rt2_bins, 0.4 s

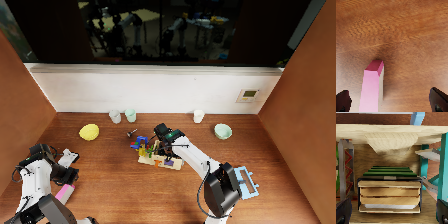R 342 -75 147, 31 -7 -95, -18 -98 1, 75. L 218 412 142, 19 3 -98, -19 -98 -7, 72. Camera -57 -32 886, 69 -3 -73, -1 -100 3

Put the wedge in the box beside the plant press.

0 128 128 128 128 128 128 53 122 160 113 135 147 116 61
